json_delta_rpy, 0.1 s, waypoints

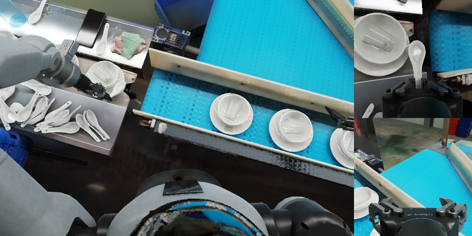R 302 -474 216, 78 29 -55, 36 -93 1, 102. L 405 234 55, -9 -37 -93, -36 -85 37, 13. Camera 98 10 883, 26 -2 -97, -6 -100 0

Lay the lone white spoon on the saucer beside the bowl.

{"left": {"position": {"x": 5.1, "y": 13.5, "z": -17.9}, "rotation": {"roll": -0.1, "pitch": -0.1, "yaw": 0.0}, "grip": 0.00}}
